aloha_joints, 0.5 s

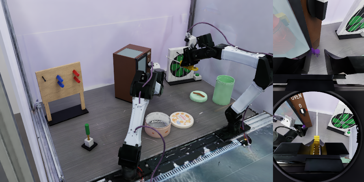R joints 12 68 64 -23 1 0, 361 -229 266, 88 18 -45, 20 -98 0, 19. L joints -46 128 85 31 -27 -7, 480 -88 115, 93 -31 -20, -31 -95 2, 45. Camera -624 606 853, 75 -40 -52, -47 -88 0
[-0.810, 2.237, 1.478, 0.540, -0.473, -0.122, 0.52, 0.213, 1.184, 1.118, -0.405, 0.011, 0.007, 0.22]

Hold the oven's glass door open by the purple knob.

[-0.812, 2.244, 1.482, 0.534, -0.484, -0.113, 0.53, 0.213, 1.184, 1.118, -0.405, 0.011, 0.007, 0.00]
